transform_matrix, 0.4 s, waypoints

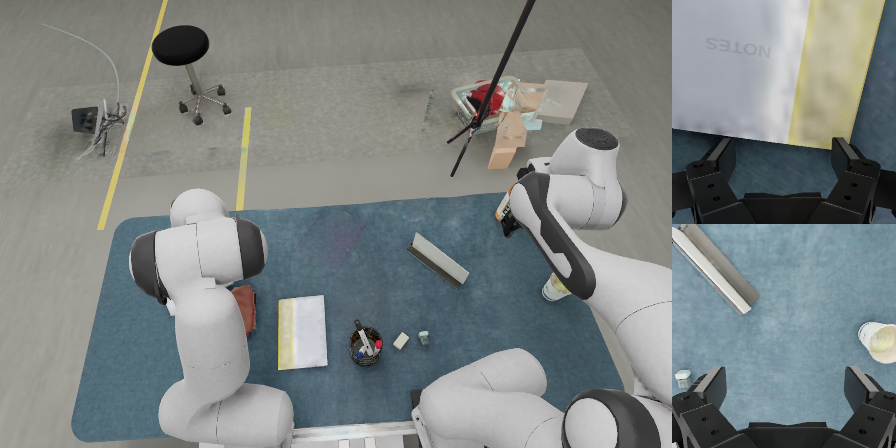R 351 -449 335, 0 0 -100, 2 -100 0, 81. L 510 385 20, 3 -3 -100, 80 61 1, 67. Camera -108 28 1192, 52 -2 -85, -7 -100 -2
right matrix: 1.000 0.020 0.000 0.351 0.020 -1.000 -0.003 -0.449 0.000 0.003 -1.000 0.335; gripper: 0.081
left matrix: -0.605 0.795 0.031 0.510 0.795 0.606 -0.031 0.385 -0.044 0.006 -0.999 0.020; gripper: 0.067

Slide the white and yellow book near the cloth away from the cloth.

right matrix: 1.000 0.019 0.001 0.351 0.019 -1.000 -0.003 -0.449 0.001 0.003 -1.000 0.335
left matrix: -0.647 0.762 0.014 0.504 0.762 0.647 -0.029 0.402 -0.031 -0.008 -0.999 0.017
